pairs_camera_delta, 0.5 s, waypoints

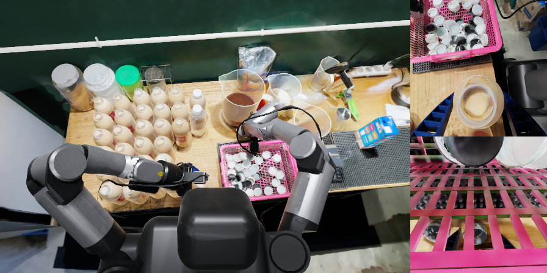R 202 -12 1219, -3 21 98, -99 9 -5, 46. L -22 190 978, 60 32 73, -2 92 -38, 70. Camera 1144, 0 -38 -92

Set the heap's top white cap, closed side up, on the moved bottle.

R: position x=+2 y=-5 z=-118 rotation rx=-2.4 ry=-1.3 rz=+4.8 grip=+1 | L: position x=+0 y=+0 z=+0 grip=-40
